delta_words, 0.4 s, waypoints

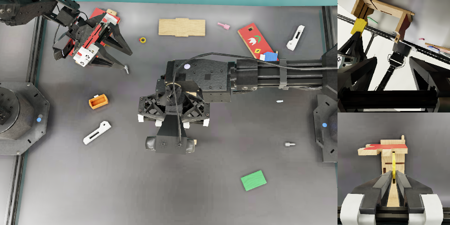R 0 697 143, -2 97 -24, -100 0 7, 3. L -126 684 316, 75 48 -46, 27 42 87, 49. Camera 812, -1 97 25, 100 1 0

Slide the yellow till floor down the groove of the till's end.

R down 9 away 1 tipnear 1 ccw 1 close 3 L tipaway 0 open 1
